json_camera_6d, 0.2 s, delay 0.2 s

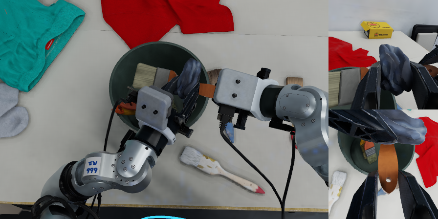R 93 -28 653, -62 -15 77, 24 -97 1, 21. L 38 -42 646, 51 -78 36, 85 40 -34, 30. Camera 842, 2 -30 -95
{"right": {"position": [0.093, -0.028, 0.653], "rotation": [-0.747, -0.191, -0.636, 0.242, -0.970, 0.007], "gripper": 0.021}, "left": {"position": [0.038, -0.042, 0.646], "rotation": [-0.125, -0.484, -0.866, 0.852, 0.396, -0.344], "gripper": 0.030}}

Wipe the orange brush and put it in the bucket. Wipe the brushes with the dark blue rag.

{"right": {"position": [0.093, -0.028, 0.653], "rotation": [-0.719, -0.188, -0.669, 0.247, -0.969, 0.007], "gripper": 0.000}, "left": {"position": [-0.014, -0.053, 0.668], "rotation": [-0.123, -0.493, -0.861, 0.852, 0.392, -0.346], "gripper": 0.000}}
